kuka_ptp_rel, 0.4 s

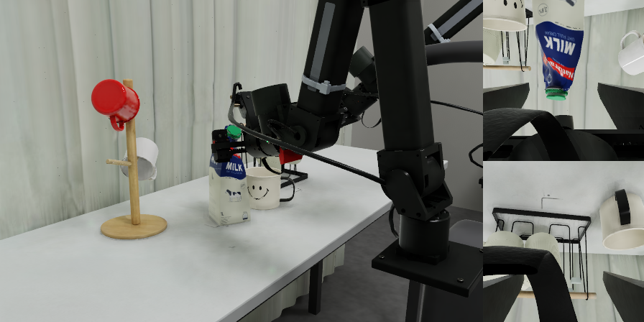R joints 23 89 46 -1 11 10, 385 -127 179, 72 11 -69, -16 99 0, 83. L joints -5 100 25 59 18 8, 404 172 181, 88 -40 -26, 41 91 0, 82. Camera -189 845 374, 64 -73 -24, -75 -66 1

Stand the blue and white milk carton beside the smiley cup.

R: GRIP(83.8)
L: PTP_REL {A1 7.88, A2 -13.42, A3 -0.75, A4 -13.74, A5 7.46, A6 2.16}
L: GRIP(83.8)
